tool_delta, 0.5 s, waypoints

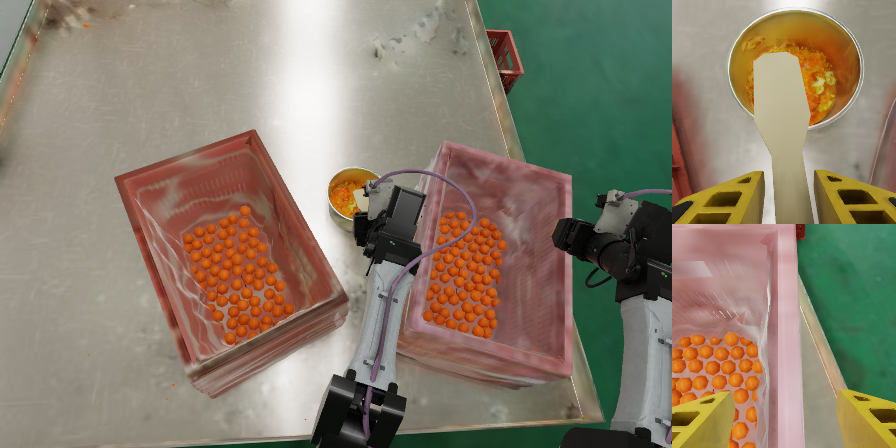R 543 665 329, 18 72 67, 97 0 -26, 53. L 146 755 383, -9 75 65, 99 2 12, 25. Camera 941, 9 89 44, 100 -10 0

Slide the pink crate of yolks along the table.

R500500500500500500499 L512504544497503502496
